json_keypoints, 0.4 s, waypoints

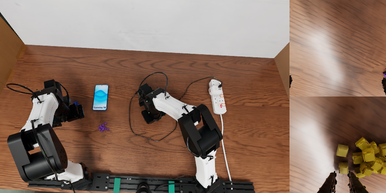R 301 -26 17, -2 1 -100, 50 -86 -2, 12. L 250 355 86, -1 -1 -100, 39 -92 0, 94. Camera -13 16 884, 46 0 -89, 5 -100 2
{"right": {"points": [304.0, -26.9, 136.8, 293.4, -12.1, 17.2, 309.3, -39.4, 16.6]}, "left": {"points": [251.9, 356.2, 206.5, 272.6, 302.5, 86.7, 228.4, 407.9, 86.3]}}

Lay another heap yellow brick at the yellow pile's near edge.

{"right": {"points": [305.3, -75.4, 179.3, 300.8, -55.7, 59.7, 321.8, -85.5, 59.5]}, "left": {"points": [252.0, 356.5, 206.4, 272.6, 302.3, 86.6, 228.4, 408.2, 86.1]}}
